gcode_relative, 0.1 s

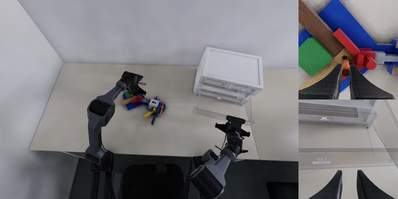R 198 -428 156, 67 -36 -64, -34 -93 16, 17. L 410 131 93, 11 -5 -99, -34 -94 1, 9. Camera -93 13 992, 46 2 -89, 3 -100 -1

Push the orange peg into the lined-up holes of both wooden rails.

T1 G91 G1 X0.4 Y-3.7 Z-2.8 A1.3 B0.5 C-0.5 S22.3
T2 G91 G1 X-0.2 Y0.3 Z-0.5 A0.0 B0.0 C0.0 S0.0
